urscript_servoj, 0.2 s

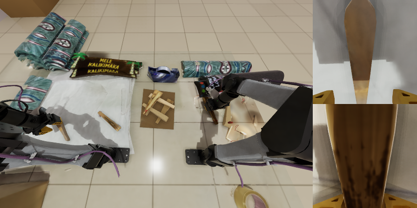R joints -16 101 58 -48 0 -30, 277 -331 15, -1 0 -100, 24 -97 -1, 25. L joints 67 111 81 -64 0 22, 137 565 56, -2 -5 -100, 70 -71 2, 45. Camera 60 6 563, 40 1 -92, 2 -100 0
servoj([-0.2790, 1.7646, 1.0172, -0.8342, -0.0006, -0.5253]) # right
rq_move(187) # right
servoj([1.1636, 1.9327, 1.4163, -1.1097, 0.0010, 0.3818]) # left
rq_move(131) # left

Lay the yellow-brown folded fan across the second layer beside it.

servoj([-0.2789, 1.7396, 1.0475, -0.8849, -0.0006, -0.5253]) # right
rq_move(203) # right
servoj([1.1708, 1.9156, 1.2988, -0.9417, 0.0009, 0.4038]) # left
rq_move(133) # left
